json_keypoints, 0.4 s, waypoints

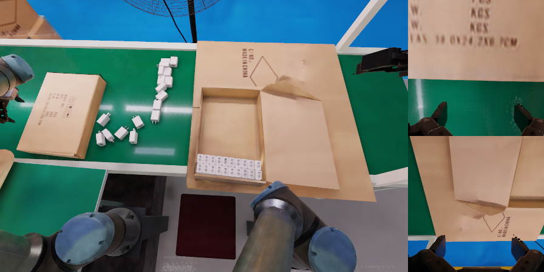R 377 -356 427, 48 2 -87, -1 100 2, 88. L 412 783 86, -1 18 -98, -100 -4 0, 88. Camera 70 -6 778, 37 4 -93, 6 -100 -2
{"right": {"points": [319.1, -358.9, 532.1, 377.7, -409.8, 425.9, 377.0, -302.3, 428.4]}, "left": {"points": [412.9, 762.1, 204.6, 358.3, 781.3, 86.5, 465.9, 785.1, 86.4]}}

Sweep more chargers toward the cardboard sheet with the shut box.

{"left": {"points": [411.7, 759.9, 157.1, 357.6, 780.3, 39.0, 465.2, 781.8, 39.0]}}
